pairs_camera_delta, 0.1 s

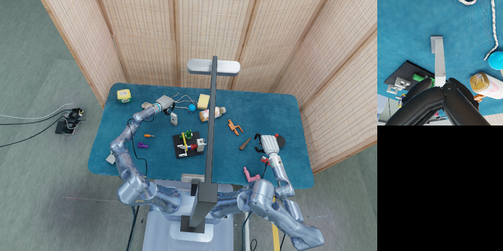R 374 100 1202, -69 8 72, 0 -99 11, 39, tips -33 97 115, -52 127 136, -52 87 95, -55 85 65, -70 83 53. L -116 -87 1381, 41 64 65, 56 -74 37, 26, tips 21 100 115, 44 117 137, 38 76 82, 48 74 63, 62 70 51. Camera 1297, 2 -47 -88

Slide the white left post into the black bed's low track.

R: position x=+0 y=+0 z=+0 grip=+5 thumb thumb_x=+0 thumb_y=+0 thumb_z=-1 index index_x=+0 index_y=-1 index_z=+0 | L: position x=+2 y=+4 z=+4 rotation rx=-0.1 ry=+0.0 rz=-0.1 grip=+6 index index_x=+0 index_y=+0 index_z=+0 little little_x=+0 little_y=+0 little_z=+0
